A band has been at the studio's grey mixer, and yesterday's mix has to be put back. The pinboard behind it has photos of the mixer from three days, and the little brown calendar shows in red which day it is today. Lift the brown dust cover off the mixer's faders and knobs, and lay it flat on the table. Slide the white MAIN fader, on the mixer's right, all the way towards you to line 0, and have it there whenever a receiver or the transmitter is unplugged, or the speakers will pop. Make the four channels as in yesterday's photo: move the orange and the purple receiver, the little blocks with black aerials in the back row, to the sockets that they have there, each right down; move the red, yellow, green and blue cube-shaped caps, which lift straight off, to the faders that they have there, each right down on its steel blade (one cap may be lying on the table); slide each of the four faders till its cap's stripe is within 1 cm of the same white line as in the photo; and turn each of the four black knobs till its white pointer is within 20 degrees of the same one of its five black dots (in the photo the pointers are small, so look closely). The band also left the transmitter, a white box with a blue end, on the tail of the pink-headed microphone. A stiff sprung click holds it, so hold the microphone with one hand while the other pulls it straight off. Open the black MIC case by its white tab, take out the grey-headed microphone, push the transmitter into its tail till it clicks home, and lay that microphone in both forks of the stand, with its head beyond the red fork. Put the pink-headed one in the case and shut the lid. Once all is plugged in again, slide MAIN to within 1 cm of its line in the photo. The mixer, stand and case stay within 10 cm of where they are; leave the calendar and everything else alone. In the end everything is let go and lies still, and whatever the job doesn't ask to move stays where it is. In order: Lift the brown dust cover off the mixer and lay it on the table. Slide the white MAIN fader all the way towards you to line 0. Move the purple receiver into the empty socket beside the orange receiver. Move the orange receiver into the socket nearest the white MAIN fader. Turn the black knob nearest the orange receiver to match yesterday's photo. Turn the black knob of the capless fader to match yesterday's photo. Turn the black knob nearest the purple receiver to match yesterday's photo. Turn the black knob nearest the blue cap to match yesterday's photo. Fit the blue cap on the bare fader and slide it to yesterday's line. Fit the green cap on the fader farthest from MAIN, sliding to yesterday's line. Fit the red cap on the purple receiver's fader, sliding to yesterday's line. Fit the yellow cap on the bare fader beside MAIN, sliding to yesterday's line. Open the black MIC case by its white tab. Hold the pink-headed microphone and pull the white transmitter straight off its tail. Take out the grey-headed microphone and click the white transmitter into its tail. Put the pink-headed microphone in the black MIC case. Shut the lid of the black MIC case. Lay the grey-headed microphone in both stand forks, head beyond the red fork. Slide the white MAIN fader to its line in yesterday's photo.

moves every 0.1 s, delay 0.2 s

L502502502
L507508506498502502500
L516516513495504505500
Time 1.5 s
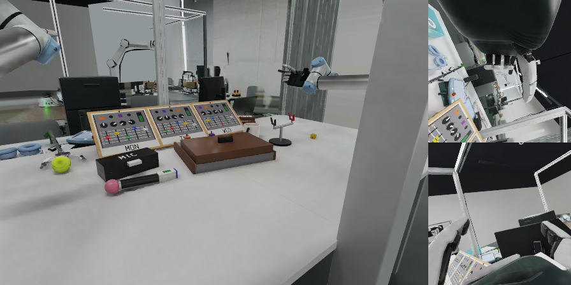C517 R618498676408462508497527596094 L349471479564507576423503564095

L526525520493507508500
L536534525491509510500
L544542528489511512500
L552548530488513514500
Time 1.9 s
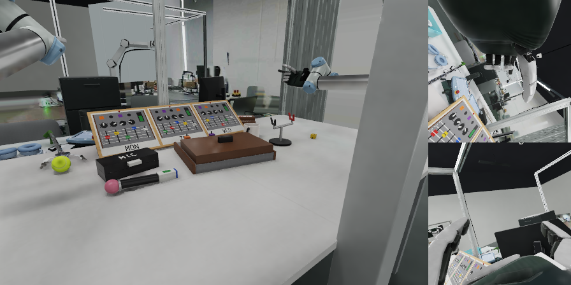C517 R618498676408462508497527596094 L357479485568518571428502569095

L558554530488515516500
L564558528488518518500
L570560526488520520500
L574562522488522521500
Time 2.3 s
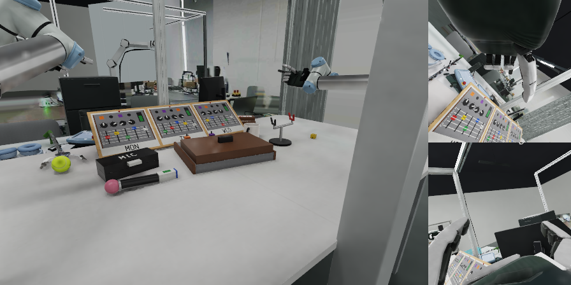C517 R618498676408462508497527596094 L380501497574546549444501583095

L578563518489524522500
L579562513491527523500
L580559508493529523500
L580556504495530523500
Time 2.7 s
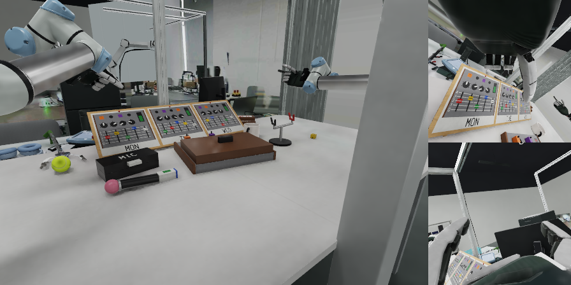C517 R618498676408462508497527596094 L409524503568571518473501596095

L580552501497531522500
L578548499499532521500
L577542497501533520500
L575537496503534518500
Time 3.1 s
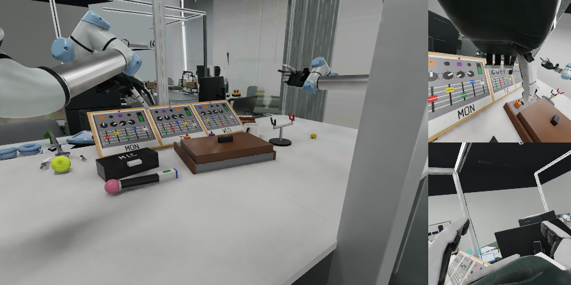C517 R618498676408462508497527596094 L434542504550587494507503600095

L573532495505534516500
L570527495507533514500
L569521495508532513500
L566517495509530511500
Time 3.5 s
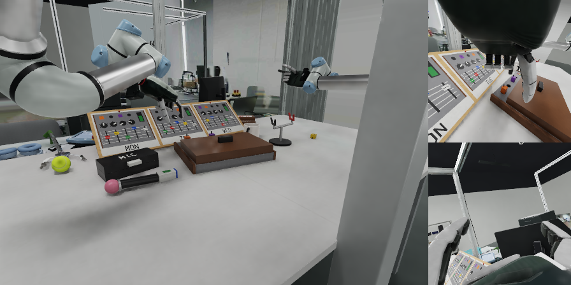C517 R618498676408462508497527596094 L461554502524596483548504588095

L562513496509528509500
L558510496509527506500
L553506496509524505500
L548504496508521504500
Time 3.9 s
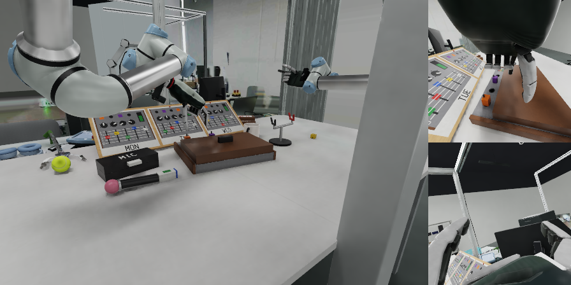C517 R618498676408462508497527596094 L484560500506599488576503565095

L541502497508518503500
L534501498506515501500
L525500498505511500500
L516499499503506500500
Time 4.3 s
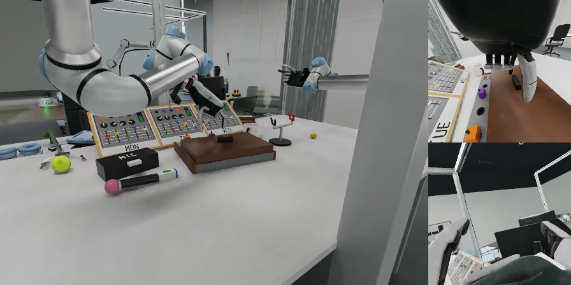C517 R618498676408462508497527596094 L499561499500600498590501544095

L508499500
L503499500
L502499500
L502499500
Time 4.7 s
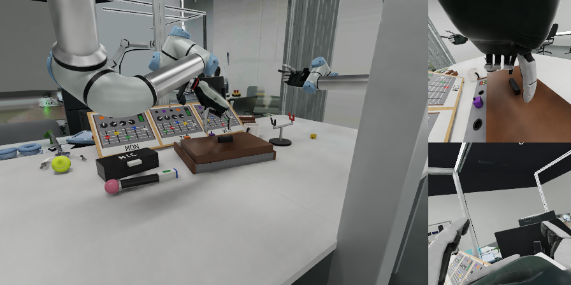C517 R618498676408462508497527596094 L503561499500600500592500540095

L502499500
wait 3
L506503502
L510506502
L510507502
L509507502
L511508502
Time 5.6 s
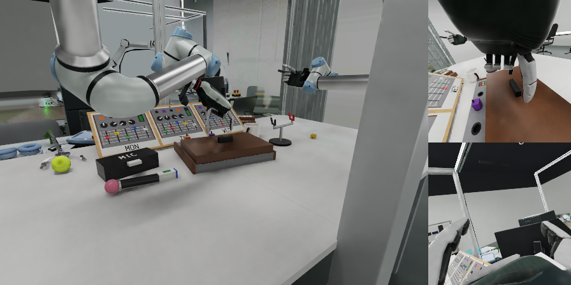C517 R618498676408462508497527596094 L506563499500600500592500540095

L509507502
L509507502
L510508502
L510507502
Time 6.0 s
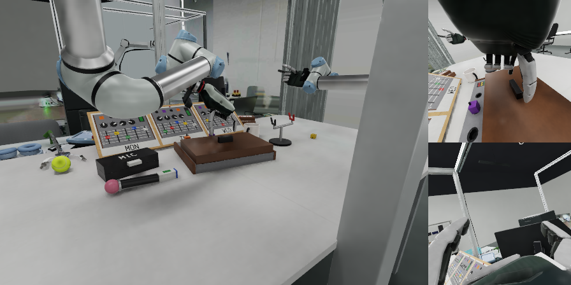C517 R618498676408462508497527596094 L509565500500600500592500540095

L507509501
L505512501
L504510501
L501511501
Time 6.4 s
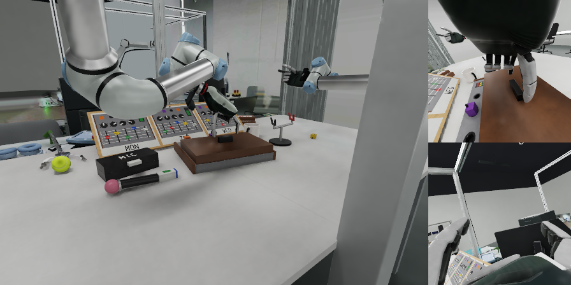C517 R618498676408462508497527596094 L512569500500600500592500540095

L500513500
L500512500
L499511499
L498510500
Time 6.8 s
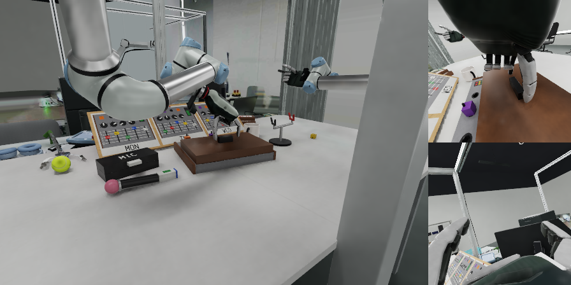C517 R618498676408462508497527596094 L513572501500600500592499540095

L498509499
L498505499
L498502499499500501460
L499501499499500500460
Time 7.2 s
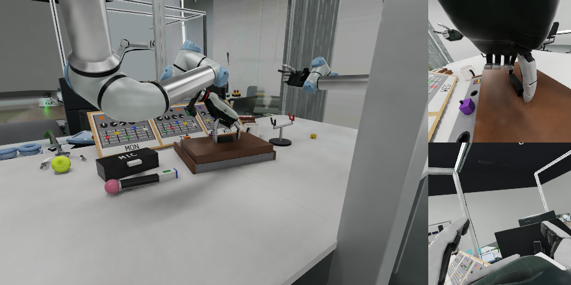C517 R618498676408462508497527596094 L513574501500600500592500540083

L499501500500500500460
L499501499500500500460
L498501500500500501460
L499501500500500500460
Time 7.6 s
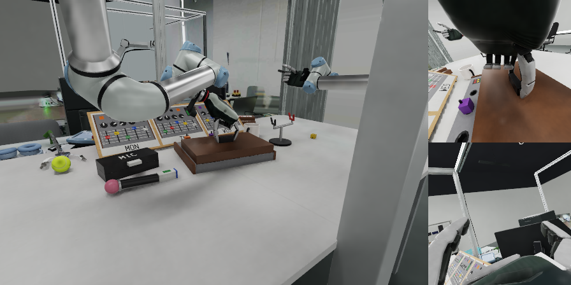C517 R618498676408462508497527596094 L513574501500600500592500539069

L500495500
L500488500
L499489500
L499486502
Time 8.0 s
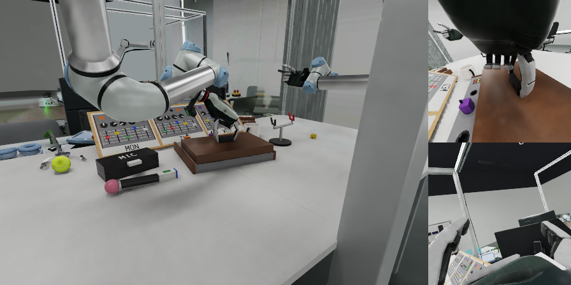C517 R618498676408462508497527596094 L513573500500600500592500539069

L500485502
L500486502
L501486502
L501484502
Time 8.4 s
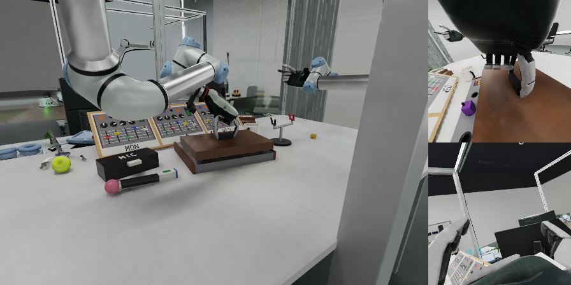C517 R618498676408462508497527596094 L513569500500600500592500539069

L500485502
L500486503
L500485502
L500486502
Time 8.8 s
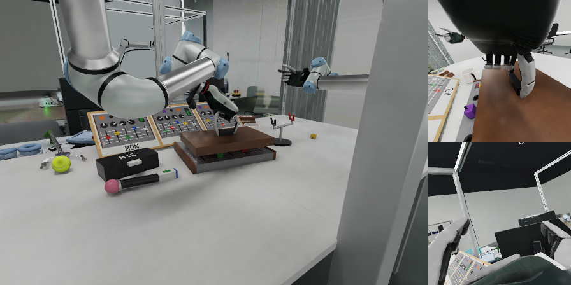C517 R618498676408462508497527596094 L513565500500600500592500539069

L500492502
L500496502
L500497502
L500497502
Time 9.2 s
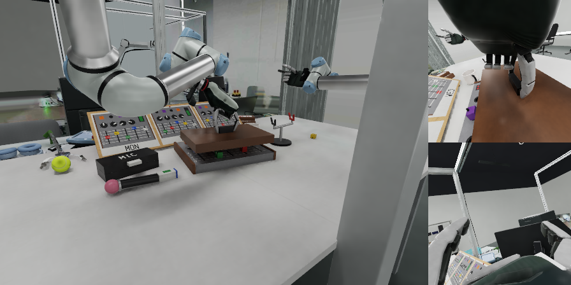C517 R618498676408462508497527596094 L513562500500600500592500539069

L500497502
L501497502
L501498501
hold
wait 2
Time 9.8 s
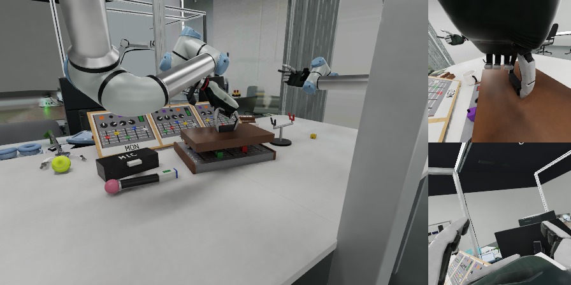C517 R618498676408462508497527596094 L513562501500600500592500539069

hold
L515501495
L553501481500499499490
L598499460
L624494439
L619490428
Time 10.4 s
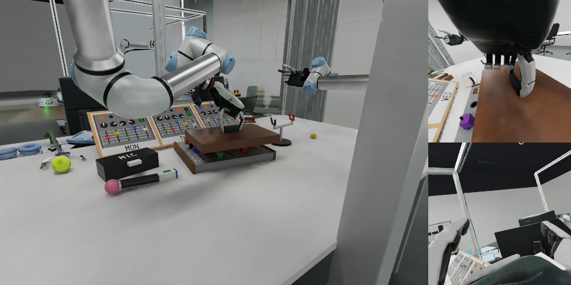C517 R618498676408462508497527596094 L529562494501600500591499541069

L596487429500501501490
L560489449
L527494475
L507499493
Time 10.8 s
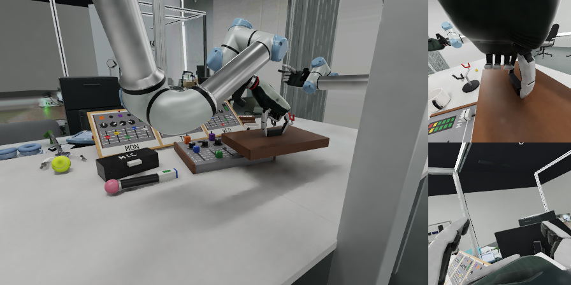C517 R618498676408462508497527596094 L566558470500600500592500540069

L502500499
L502500499
hold
hold
hold
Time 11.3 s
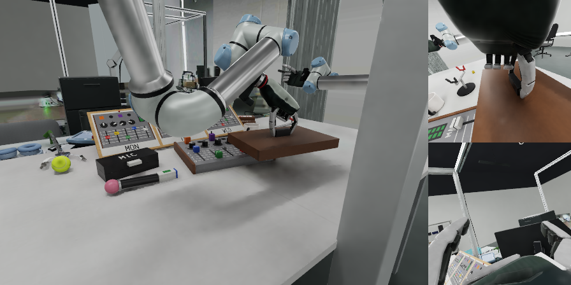C517 R618498676408462508497527596094 L567557469500600500592500540069

L515515494
L547547478
L574575458
L567570454
L534538472
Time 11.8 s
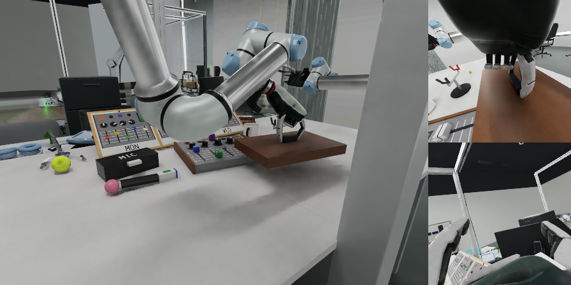C517 R618498676408462508497527596094 L582571463500600501592499540069

L508511492
L498502500
L498502500
L498501500
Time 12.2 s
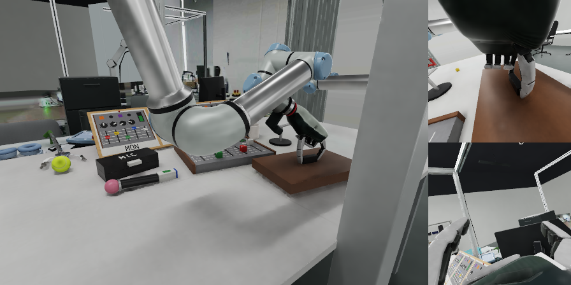C517 R618498676408462508497527596094 L591581456500600500592500540069

L498501500
L498501500
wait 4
L500504500
L500508499501500500490
L501510499
L501509498
L502505499
L501503498
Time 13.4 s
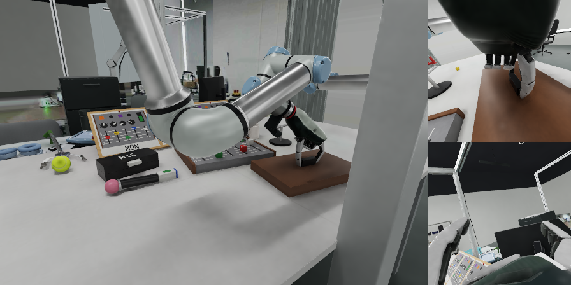C517 R618498676408462508497527596094 L590583456500600501592499540069

L501501499500500500523
L501501499500500500523
L501501499500500500515
L501501498500500500505
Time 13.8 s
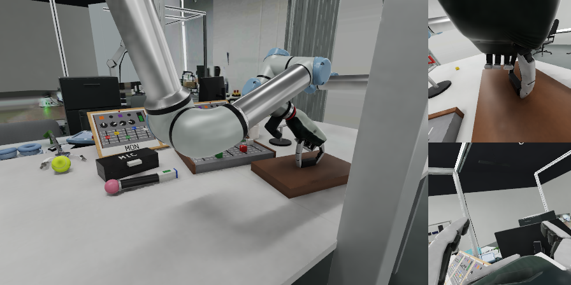C517 R618498676408462508497527596094 L590584456500600501592500540080

L501501499
hold
hold
L500494500
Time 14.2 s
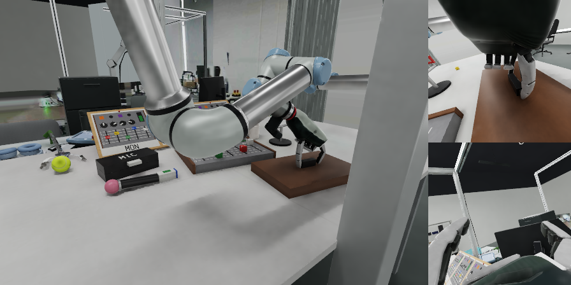C517 R618498676408462508497527596094 L590583455500600501592500540080

L500489500
L501484500
L501483501
L501483501
L500483501
L500489502500500500468
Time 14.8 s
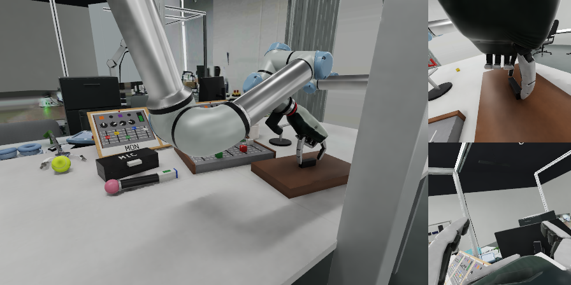C517 R618498676408462508497527596094 L591579455500600501592500540080

L500494502500500500468
L500498502500500500487
hold
hold
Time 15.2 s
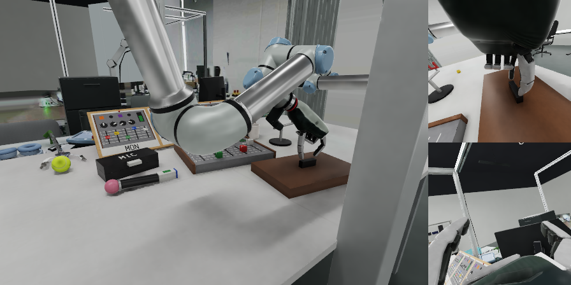C517 R618498676408462508497527596094 L591576455500600501592500540053

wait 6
L497501509
L489505535500500499500
L475508569
L455508598500499498500
